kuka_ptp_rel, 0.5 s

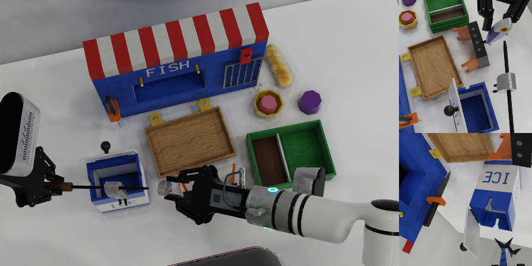R joints 21 94 33 118 8 -28 8, 291 72 219, 44 78 -45, -89 30 -35, 22. L joints -49 -54 -52 -69 64 -83 91, 330 255 230, -9 -37 -93, -97 24 -1, 14. Camera 99 70 1032, 32 -6 -95, -19 -98 0

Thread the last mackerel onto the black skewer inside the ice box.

R: PTP_REL {A1 -1.60, A2 3.40, A3 -0.01, A4 -1.13, A5 -2.76, A6 -0.82, A7 -0.27}
R: GRIP(10.5)
L: GRIP(0.0)
